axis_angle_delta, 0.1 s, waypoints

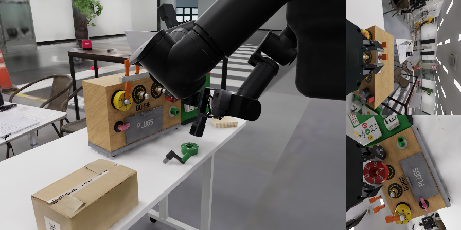R 487 -71 212, 100 -8 0, 8 93 37, 66. L 535 16 357, 93 -9 -37, -9 -100 1, 36. Camera -128 780 500, 55 -76 -33, -81 -58 0

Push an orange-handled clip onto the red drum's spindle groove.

right position: 0.8 -0.2 0.0; rotation: 0.30 0.33 0.89 0.3; gripper: 5.5
left position: 2.5 -0.2 -1.2; rotation: -0.08 0.16 -0.98 0.3; gripper: 3.5
